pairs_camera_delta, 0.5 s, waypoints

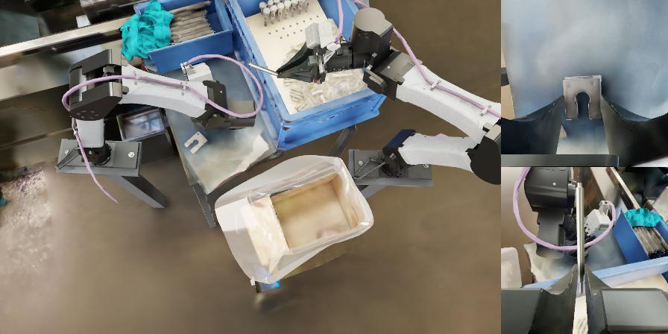R 70 -210 856, -99 12 10, -10 -98 15, 8. L -119 -147 1071, -22 -36 91, 94 -33 10, 48. Camera 1024, 0 -26 -97

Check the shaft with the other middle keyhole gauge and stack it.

R: position x=+0 y=+0 z=+0 rotation rx=+0.0 ry=+0.0 rz=+0.1 grip=-8 | L: position x=+2 y=-1 z=-1 rotation rx=+0.0 ry=+0.3 rz=-0.1 grip=-39
